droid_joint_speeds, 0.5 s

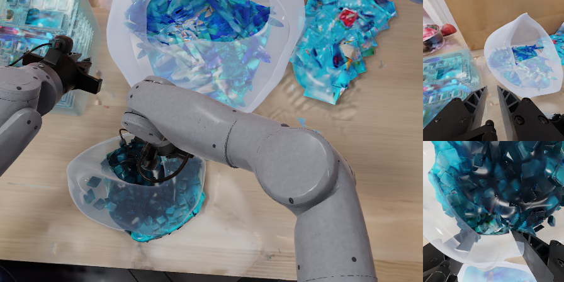R joints -8 -96 -31 -58 7 -6 60, 411 82 48, 0 0 -100, 34 94 0, 60. L joints 51 -27 -45 -107 -84 48 26, 530 239 223, 68 -15 -72, -29 -95 -7, 19. Camera 112 -34 1098, 30 2 -95, 7 -100 0

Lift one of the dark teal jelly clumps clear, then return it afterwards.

[-0.01, 0.00, -0.01, 0.01, 0.00, 0.00, -0.01, 0.36, 0.00, 0.00, 0.00, 0.00, 0.00, 0.00, 0.00, 0.78]
